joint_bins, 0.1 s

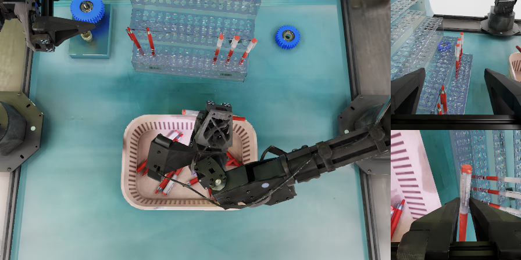R joints 20 21 0 -49 82 42, 4 -22 159, 75 15 -65, 67 -22 71, 9. L joints 67 -29 56 83 -62 -63, 180 194 269, 9 -99 -13, -100 -10 1, 62. Camera -161 6 793, 21 -2 -98, 0 -100 2

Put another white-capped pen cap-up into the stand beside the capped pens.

127 121 146 111 131 171 0 128 128 128 128 128 128 254
